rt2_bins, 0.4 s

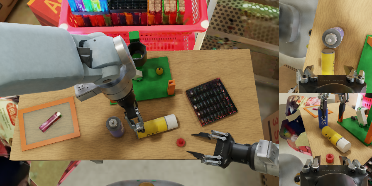R 261 -148 572, 27 77 -57, 94 -34 -1, 49. L 327 2 606, -20 -24 -95, 93 25 -25, 79. Camera 136 -29 1364, 34 4 -94, -1 -100 -4

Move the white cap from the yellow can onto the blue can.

0 128 128 128 128 128 128 132 123 121 100 128 130 128 58
